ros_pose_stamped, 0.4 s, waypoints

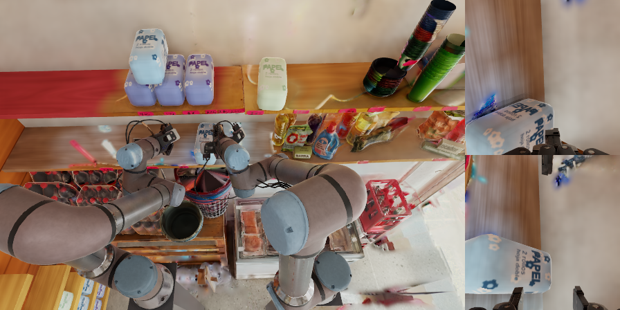R 536 72 228, 76 30 -58, 62 -5 78, 52. L 540 240 234, 75 -29 -60, 61 -5 79, 0. Camera -160 0 1096, 57 0 -82, -2 -100 -1
right_pose: {position: {x: 0.5356, y: 0.0725, z: 0.2283}, orientation: {x: 0.596, y: 0.660, z: 0.411, w: 0.201}}
right_gripper: {position: 0.0524}
left_pose: {position: {x: 0.5401, y: 0.2401, z: 0.2342}, orientation: {x: 0.690, y: 0.568, z: 0.221, w: 0.390}}
left_gripper: {position: 0.0001}

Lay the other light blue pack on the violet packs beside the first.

right_pose: {position: {x: 0.5508, y: 0.0554, z: 0.1850}, orientation: {x: 0.596, y: 0.660, z: 0.410, w: 0.202}}
left_pose: {position: {x: 0.5556, y: 0.2231, z: 0.1917}, orientation: {x: 0.689, y: 0.569, z: 0.223, w: 0.390}}
left_gripper: {position: 0.0000}
